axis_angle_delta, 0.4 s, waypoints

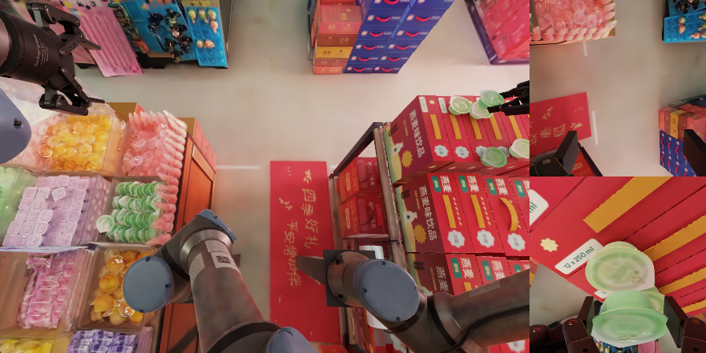R 537 -732 398, 31 39 -87, -77 64 1, 61. L 381 317 686, 50 -1 -87, 87 -6 50, 88. Camera 74 -6 1017, 32 2 -95, 2 -100 -2

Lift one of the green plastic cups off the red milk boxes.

right position: 0.1 0.0 0.9; rotation: -0.19 -0.98 0.07 0.1; gripper: 4.6
left position: 0.0 0.0 0.0; rotation: 0.70 0.54 -0.47 0.1
